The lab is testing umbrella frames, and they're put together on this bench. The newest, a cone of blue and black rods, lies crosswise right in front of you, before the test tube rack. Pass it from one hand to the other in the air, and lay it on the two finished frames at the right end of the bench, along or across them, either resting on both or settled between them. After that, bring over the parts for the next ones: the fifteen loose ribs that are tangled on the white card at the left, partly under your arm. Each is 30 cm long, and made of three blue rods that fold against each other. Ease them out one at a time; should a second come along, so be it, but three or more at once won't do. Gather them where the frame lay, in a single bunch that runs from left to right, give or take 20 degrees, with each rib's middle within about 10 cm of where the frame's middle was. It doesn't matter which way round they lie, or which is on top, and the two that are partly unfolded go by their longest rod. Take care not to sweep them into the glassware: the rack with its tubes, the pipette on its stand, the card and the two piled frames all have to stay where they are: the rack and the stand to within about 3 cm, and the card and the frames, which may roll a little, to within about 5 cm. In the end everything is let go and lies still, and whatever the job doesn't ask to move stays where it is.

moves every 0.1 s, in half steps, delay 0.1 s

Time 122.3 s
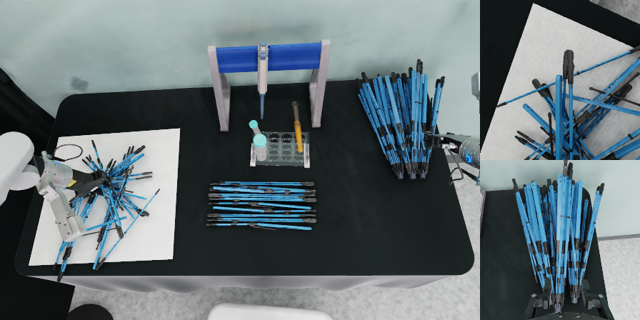C565 R599676342504577564600502491040e619624225 L392697327523596514415527454024e373599247

L576432499500502498490
L552458501
L516484505
hold
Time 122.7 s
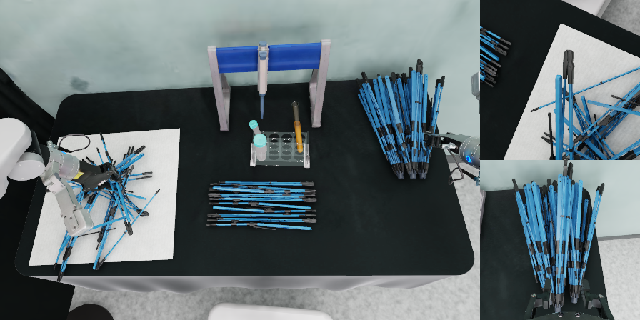C565 R599676342504577564600502491040e619624225 L403687326524596513415527455024e372597246

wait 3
L528508499500486500490
L556518497498474500490
L555518491496482500490
L555522491496482500490
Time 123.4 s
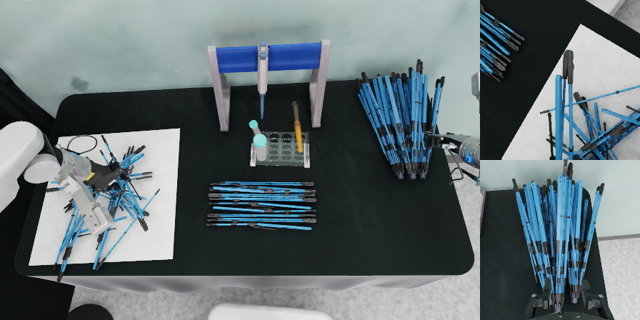C565 R599676342504577564600502491040e619624225 L409689327522596515421527445024e373597246

L564524494498474500490
L557522491498480500490
L559520491498482500490
L566520492496476500490
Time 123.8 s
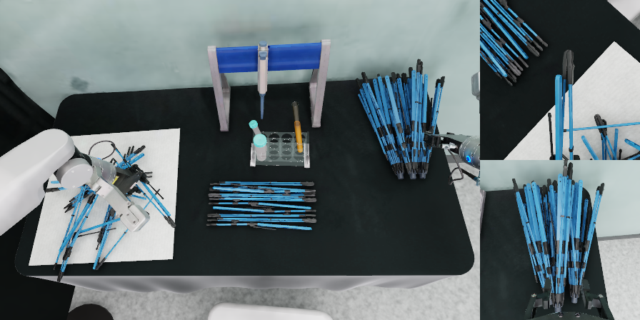C565 R599676342504577564600502491040e619624225 L420693326519597518432526431024e374597250

L562516492496482500490
L562512492498484500490
L570512494498480500490
L566512492498484500490
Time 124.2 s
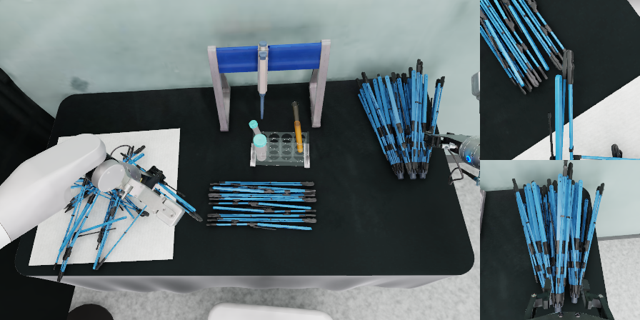C565 R599676342504577564600502491040e619624225 L432696325515597519445525420024e378597256

L566510492498486500490
L572508493498482500490
L572506493498486498490
L570504494498486498490
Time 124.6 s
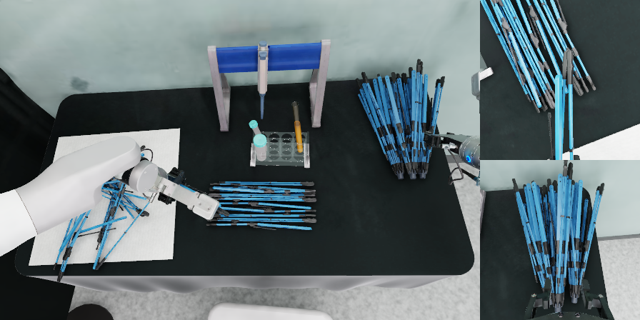C565 R599676342504577564600502491040e619624225 L445698324512597520456523413024e384598264

L572504493500482500490
L574504493500486500490
L574506491498486498490
L574506493498484498490
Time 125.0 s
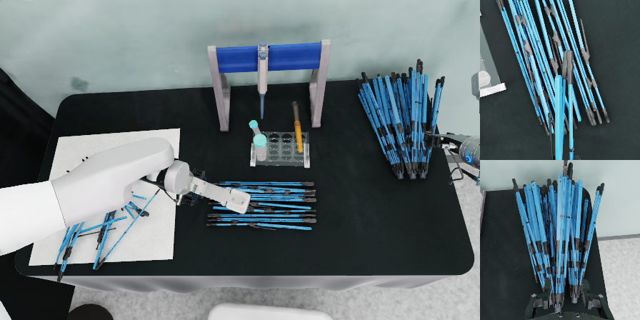C565 R599676342504577564600502491040e619624225 L458698323509597521468523408024e392600271

L570506494498486500490
L572506495498484500490
L576506495498482498490
L572506493500486498490
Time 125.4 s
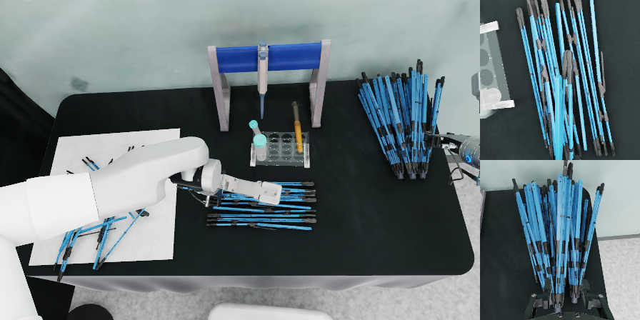C565 R599676342504577564600502491040e619624225 L472699323506598521481522404024e402604278

L570510494500486498490
L574514493498484498490
L568514492498488500490
L564524492498492500490
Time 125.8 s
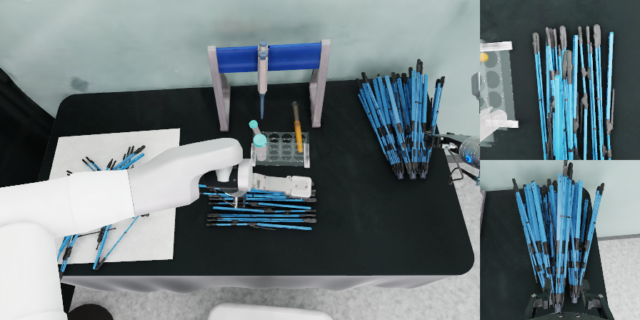C565 R599676342504577564600502491040e619624225 L485701322504598521492522403024e412611283

L564536494498492498490
L555536491498494498490
L529534491e533510505
L510534497e518500504
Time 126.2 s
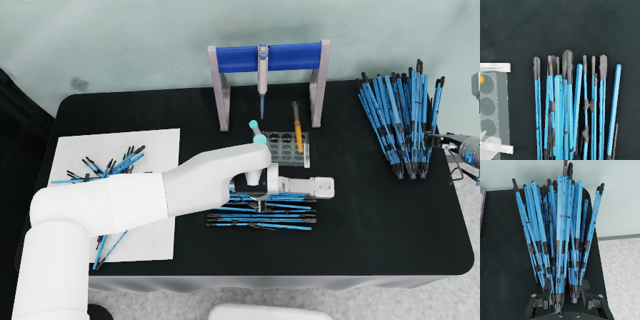C565 R599676342504577564600502491040e619624225 L497708320504598520497520402024e422618285

L498524504
L502518500
L504512498500500500514
L502504498500500500510
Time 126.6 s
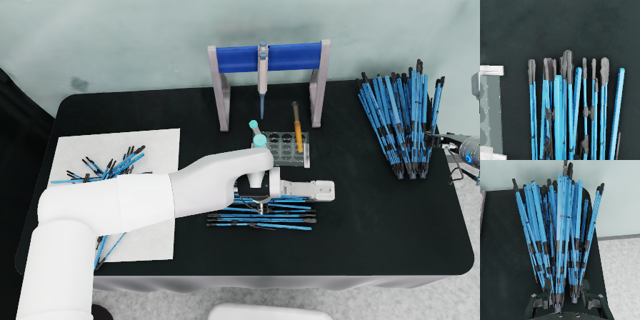C565 R599676342504577564600502491040e619624225 L496711321503598521497521402024e424618285

L502500498500500500507
hold
hold
hold
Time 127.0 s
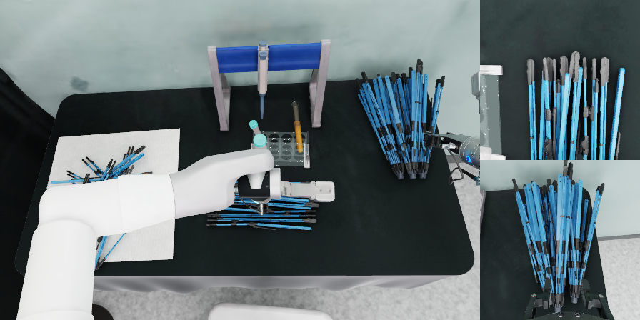C565 R599676342504577564600502491040e619624225 L496712321503598521497521402032e424618285

L502486500
L502470500
L492438501500500500506e487442507
L480418502500500500506e476424504
L457428508
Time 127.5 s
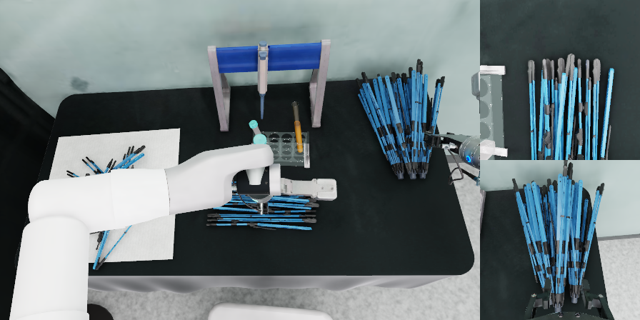C565 R599676342504577564600502491040e619624225 L496704319504598519497519402035e422613286

L444454499
L445472495
L455480496e465458487
L464486497e473458488
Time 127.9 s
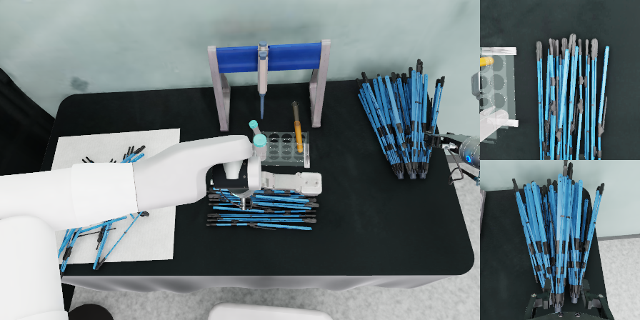C565 R599676342504577564600502491040e619624225 L487695319504598520497520402037e414604284

L464488501
L472492499
L478494498
L484494499e493470495
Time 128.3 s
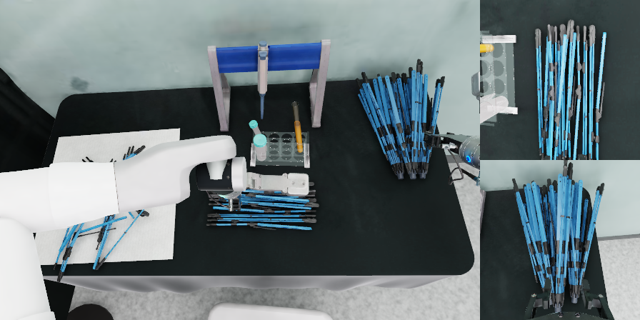C565 R599676342504577564600502491040e619624225 L480693318503598520497520402037e409598282

L484494499e497466494
L482494504
L484496499
L486496499
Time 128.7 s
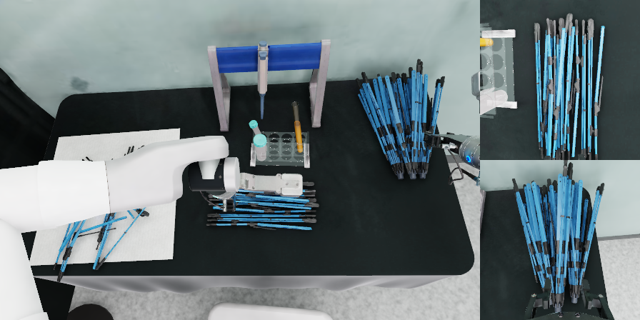C565 R599676342504577564600502491040e619624225 L477692318503598520497520402037e408594281

L492496501e500480496
Le504482500
L498498504
hold
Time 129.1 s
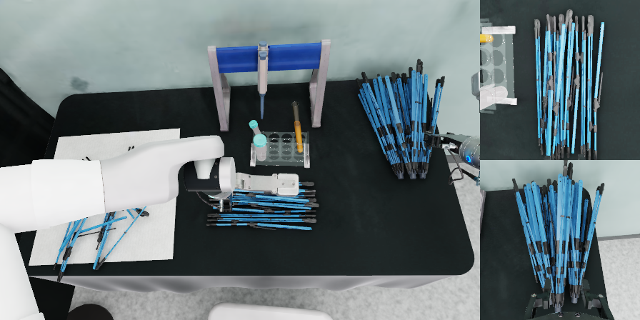C565 R599676342504577564600502491040e619624225 L476692318503598520497520402037e408592280

hold
L500498504502502498500e498498498
L501496516504502496500e492498497
L497490532507504491500e485498493
L494484549509506489500e477496488
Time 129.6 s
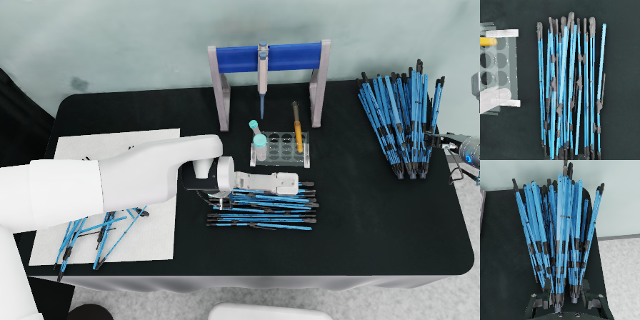C565 R599676342504577564600502491040e619624225 L477691320506597522496523403037e407592280

L486478562513508487500e472494484
L480470570515510487500e466492479
L469466573517514488500e462492475
L459462574519518490500e459494472
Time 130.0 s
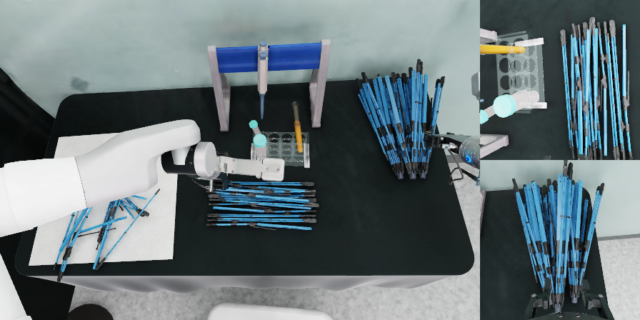C565 R599676342504577564600502491040e619624225 L475686332518594530489533406037e401591277

L442462568518522494500e455494468
L429464561516524497500e455494464
L412468552514526503500e454496460
L397472540513528509500e454498458
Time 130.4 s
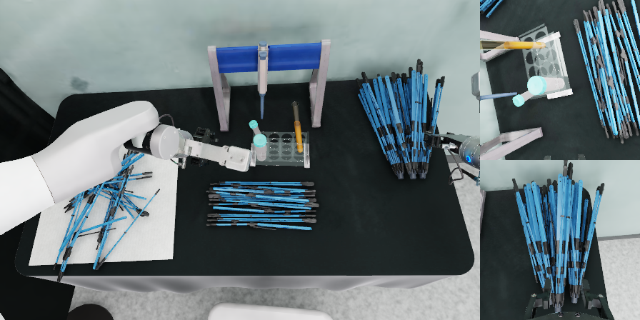C565 R599676342504577564600502491040e619624225 L464679345528588537473544415037e392590270

L384480527511528515500e454500456
L369488512508528521500e456502454
L357496497502526524500e457504452
L348502488499524528500e462506453
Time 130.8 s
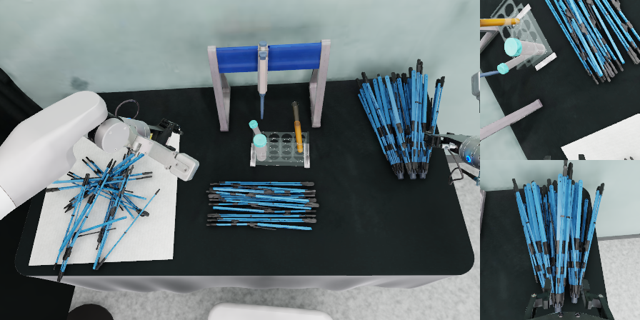C565 R599676342504577564600502491040e619624225 L440676349525590537448544427037e383590261

L343506476495522531500e466508453
L344508466493520531500e468508455
L348510460491516531500e472508456
L357510455489514529500e476510462
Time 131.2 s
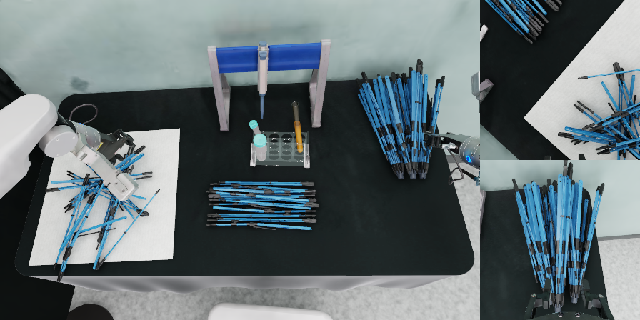C565 R599676342504577564600502491040e619624225 L408678343509595529427526437037e377592252

L369508454486512525500e481510466
L385506454486508521500e483510469
L408504460490506519500e488508475
L435502470493504513500e490504481
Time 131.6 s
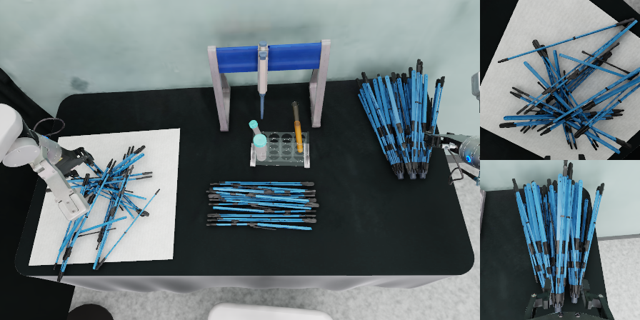C565 R599676342504577564600502491040e619624225 L382679333493598520418505443037e373593246

L464500481495502507500e495502488
L485500493e498502496
hold
hold
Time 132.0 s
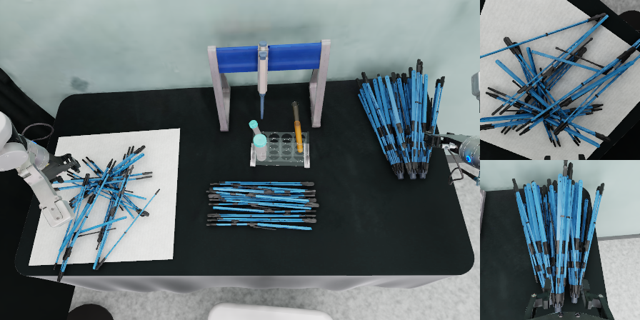C565 R599676342504577564600502491040e619624225 L376679330488598517417500444037e372594244

hold
hold
L499510492498516500500
L501520488496532498500
L503526484494534499500
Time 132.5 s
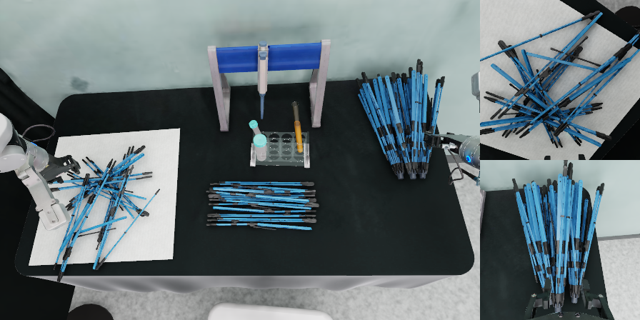C565 R599676342504577564600502491040e619624225 L376681330490598517412499452037e371595243

L500528482494534501500
L502528482494536499500
L505526484492536499500
L503524486494534499500
